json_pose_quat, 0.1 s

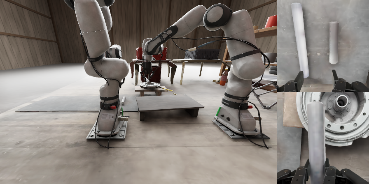R 368 130 203, -3 -1 -100, 9 -100 1, 30. L 305 400 157, -19 0 -98, 0 -100 0, 55. Camera -607 215 436, 94 0 -33, 0 -100 0
{"right": {"position": [0.368, 0.130, 0.203], "rotation": [0.005, 0.999, 0.047, -0.013], "gripper": 0.030}, "left": {"position": [0.305, 0.400, 0.157], "rotation": [0.001, -0.996, -0.001, 0.094], "gripper": 0.055}}

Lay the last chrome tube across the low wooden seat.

{"right": {"position": [0.334, 0.133, 0.208], "rotation": [0.003, 0.999, 0.046, -0.010], "gripper": 0.000}, "left": {"position": [0.305, 0.400, 0.156], "rotation": [0.002, -0.996, -0.001, 0.093], "gripper": 0.056}}
